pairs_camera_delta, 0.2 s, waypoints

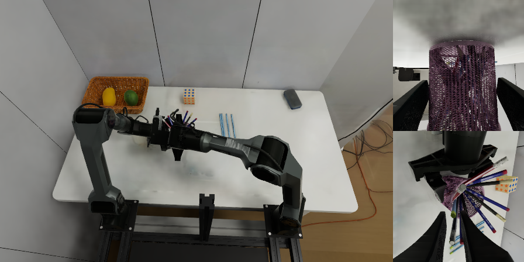R -72 25 891, -9 3 100, 3 -100 3, 18. L -78 20 1009, 87 16 46, -13 -83 55, 84. Camera 916, -1 -53 -85

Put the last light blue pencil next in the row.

R: position x=-1 y=+0 z=+14 rotation rx=+0.8 ry=-0.3 rz=+0.7 grip=+1 | L: position x=+0 y=-1 z=+0 rotation rx=+0.0 ry=+0.1 rz=+0.0 grip=-6
